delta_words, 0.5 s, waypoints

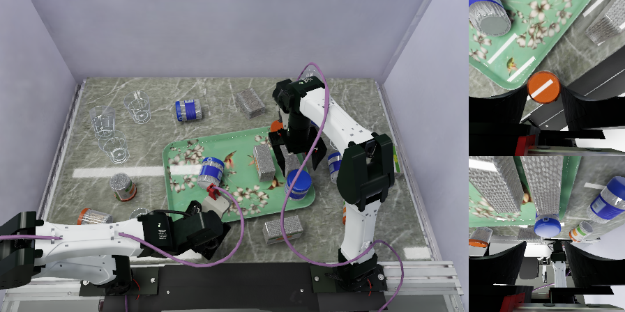R 195 830 462, 6 98 -16, 98 -3 20, 86. L -58 889 285, 39 78 49, 79 0 -62, 67. Camera 962, 2 86 51, 100 -2 0

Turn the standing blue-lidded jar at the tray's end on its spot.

R right 9 down 12 near 12 tipnear 1 ccw 1 tipleft 1 open 1 L close 41
